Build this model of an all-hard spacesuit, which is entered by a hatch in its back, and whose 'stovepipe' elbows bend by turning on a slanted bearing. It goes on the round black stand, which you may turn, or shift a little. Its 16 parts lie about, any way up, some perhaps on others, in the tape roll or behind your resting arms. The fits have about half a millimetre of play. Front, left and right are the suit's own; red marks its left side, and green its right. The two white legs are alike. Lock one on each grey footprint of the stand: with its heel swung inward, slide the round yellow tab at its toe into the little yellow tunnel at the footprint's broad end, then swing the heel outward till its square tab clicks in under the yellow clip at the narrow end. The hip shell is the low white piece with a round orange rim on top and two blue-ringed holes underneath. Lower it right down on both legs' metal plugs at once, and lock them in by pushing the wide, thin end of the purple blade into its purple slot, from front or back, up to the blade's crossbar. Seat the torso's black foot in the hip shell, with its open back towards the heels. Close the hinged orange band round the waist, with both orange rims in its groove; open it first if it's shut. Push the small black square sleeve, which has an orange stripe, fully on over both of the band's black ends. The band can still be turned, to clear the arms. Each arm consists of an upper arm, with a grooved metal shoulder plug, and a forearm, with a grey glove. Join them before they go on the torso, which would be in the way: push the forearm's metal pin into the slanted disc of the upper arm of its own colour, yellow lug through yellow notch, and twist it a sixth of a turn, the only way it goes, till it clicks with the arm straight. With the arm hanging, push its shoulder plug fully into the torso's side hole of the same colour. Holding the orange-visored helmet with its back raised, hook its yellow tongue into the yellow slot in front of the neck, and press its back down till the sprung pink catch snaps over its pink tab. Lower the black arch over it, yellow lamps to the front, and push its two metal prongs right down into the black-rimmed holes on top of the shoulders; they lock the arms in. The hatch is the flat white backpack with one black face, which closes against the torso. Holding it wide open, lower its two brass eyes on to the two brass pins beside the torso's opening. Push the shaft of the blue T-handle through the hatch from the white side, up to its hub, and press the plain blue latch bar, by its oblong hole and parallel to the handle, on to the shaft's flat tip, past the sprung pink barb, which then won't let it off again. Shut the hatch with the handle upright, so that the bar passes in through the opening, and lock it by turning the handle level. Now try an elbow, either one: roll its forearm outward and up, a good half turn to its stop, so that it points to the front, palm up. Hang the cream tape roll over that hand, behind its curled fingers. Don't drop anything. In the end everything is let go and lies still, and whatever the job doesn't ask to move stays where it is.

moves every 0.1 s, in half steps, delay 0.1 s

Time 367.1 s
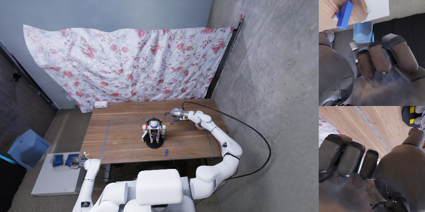C550 R523762433465594504544520412085e612710334 L329800357483592535408498461034e393748256

L506510496
L504504498
hold
hold
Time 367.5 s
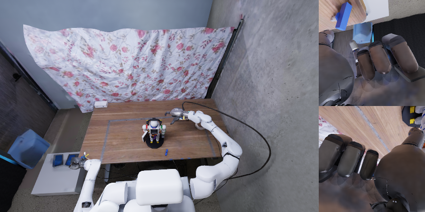C550 R523762433465594504544520412085e612710334 L330801357484592535408499461034e394749256

hold
hold
hold
L500518504500498500500
